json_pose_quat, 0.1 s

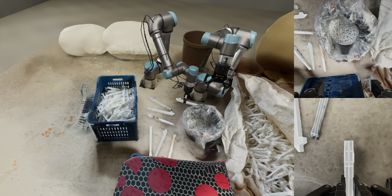R 173 142 61, 11 -1 -99, -99 1 -11, 16. L 377 298 407, 47 0 -88, 0 100 1, 87. Camera 1148 168 1066, -64 -25 -72, -36 93 0
{"right": {"position": [0.173, 0.142, 0.061], "rotation": [0.038, -0.704, 0.708, -0.043], "gripper": 0.016}, "left": {"position": [0.377, 0.298, 0.407], "rotation": [0.240, 0.001, 0.971, 0.003], "gripper": 0.087}}

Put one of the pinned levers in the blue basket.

{"right": {"position": [0.163, 0.092, 0.120], "rotation": [0.022, -0.745, 0.666, -0.031], "gripper": 0.000}}
